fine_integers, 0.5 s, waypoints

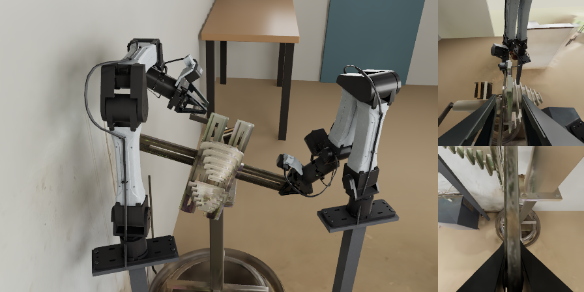R 200 -167 928, 28 67 -68, 94 -34 4, 12. L 245 75 1230, -28 -82 -49, -94 34 -2, 40. Camera -839 306 1763, 83 -21 -51, -25 -97 0
19979,-16688,92823,-20766,-14787,-9331,1180,24509,7528,122962,12406,-17915,7511,3968

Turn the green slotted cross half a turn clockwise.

19789,-16954,92563,-20973,-14755,-9075,868,23308,3772,119329,12504,-17829,7430,3968
